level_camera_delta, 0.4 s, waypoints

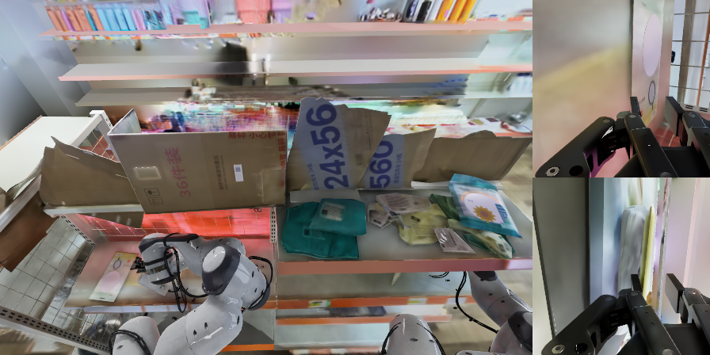R 821 1033 727, -6 37 93, -3 -93 37, 30. L -580 1034 436, -86 50 6, -50 -87 4, 30. Camera 1085, 0 72 70, 100 0 0

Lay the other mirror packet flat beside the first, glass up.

R500500505500500501501 L518473497500500500499
